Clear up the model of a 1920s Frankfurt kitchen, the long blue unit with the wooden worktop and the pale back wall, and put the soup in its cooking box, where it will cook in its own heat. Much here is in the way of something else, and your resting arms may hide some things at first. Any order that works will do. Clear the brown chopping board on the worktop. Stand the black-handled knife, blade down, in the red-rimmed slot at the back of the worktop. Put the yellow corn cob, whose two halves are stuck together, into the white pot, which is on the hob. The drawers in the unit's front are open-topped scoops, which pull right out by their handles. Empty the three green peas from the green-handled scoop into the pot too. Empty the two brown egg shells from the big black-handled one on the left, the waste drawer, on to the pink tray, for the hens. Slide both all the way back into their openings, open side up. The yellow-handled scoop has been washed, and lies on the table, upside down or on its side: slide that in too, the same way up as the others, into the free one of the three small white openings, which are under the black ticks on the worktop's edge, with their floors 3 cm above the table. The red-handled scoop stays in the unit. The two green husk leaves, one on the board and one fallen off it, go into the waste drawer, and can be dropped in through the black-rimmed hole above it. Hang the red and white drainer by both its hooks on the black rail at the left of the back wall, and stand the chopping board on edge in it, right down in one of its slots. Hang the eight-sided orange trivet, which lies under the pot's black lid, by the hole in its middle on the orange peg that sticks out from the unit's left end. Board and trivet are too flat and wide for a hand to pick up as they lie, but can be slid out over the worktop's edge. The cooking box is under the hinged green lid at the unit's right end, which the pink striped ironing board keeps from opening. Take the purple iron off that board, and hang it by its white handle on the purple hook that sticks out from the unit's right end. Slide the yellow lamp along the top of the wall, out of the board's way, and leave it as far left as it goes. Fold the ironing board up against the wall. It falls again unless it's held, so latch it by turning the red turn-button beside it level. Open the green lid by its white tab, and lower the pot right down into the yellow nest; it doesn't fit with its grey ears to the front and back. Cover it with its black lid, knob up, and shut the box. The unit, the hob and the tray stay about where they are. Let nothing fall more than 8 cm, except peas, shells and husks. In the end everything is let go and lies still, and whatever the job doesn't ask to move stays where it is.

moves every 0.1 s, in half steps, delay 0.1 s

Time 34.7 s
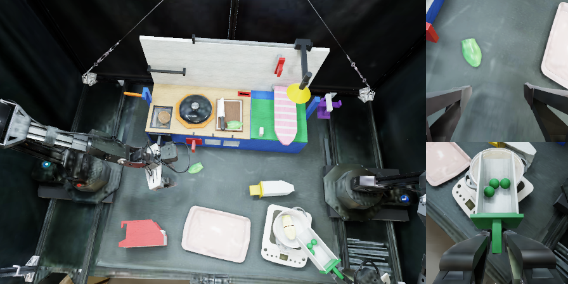C568 R590713237460573556420502440011 L467731310557582496482518597061

R501490498492500493490
R499486502484498488490
R494478506475498483490
R493478512473500479490
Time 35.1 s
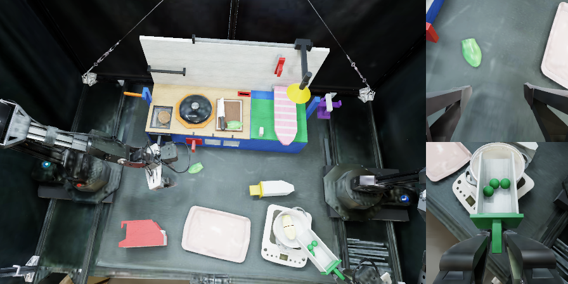C568 R590712236463578551420501440011 L467731310557582496482518597061

R492478516474500477490
R493478515474500477490
R493478515474500477490
R493480515476500478490
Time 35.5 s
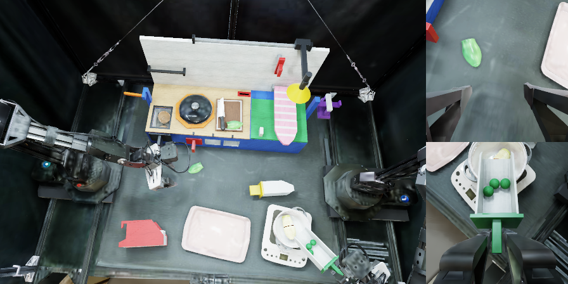C568 R589708238474589537421502439011 L467731310557582496482518597061

R491482515476500481490
R490482517478500482490
R490482517480500483490
R491482515480500483490
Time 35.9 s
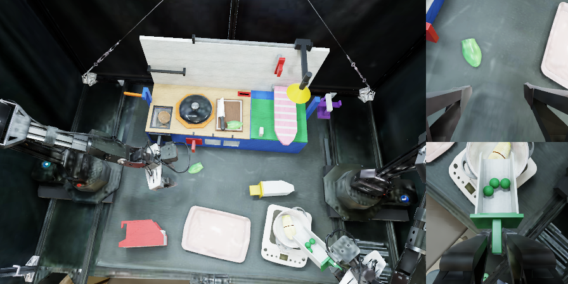C568 R587705240485596524421503439011 L467731310557582496482518597061

R492482514479500485490
R491482515477500484490
R492482514478500482490
R491482515480500483490
